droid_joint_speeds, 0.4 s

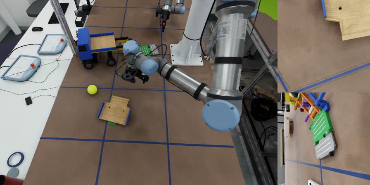R joints 6 -98 100 11 86 96, 203 -219 104, 16 83 -53, -9 -53 -85, 87. L joints -56 -91 -116 -96 -137 -112, 407 450 180, -11 -14 -98, 91 -41 -4, 87. Camera 379 1118 998, 2 -57 -82, -100 -3 0

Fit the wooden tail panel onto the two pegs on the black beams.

[0.00, 0.00, 0.00, 0.00, 0.00, 0.00, 0.00, -0.36, 0.04, 0.19, 0.05, -0.10, 0.22, 0.00]
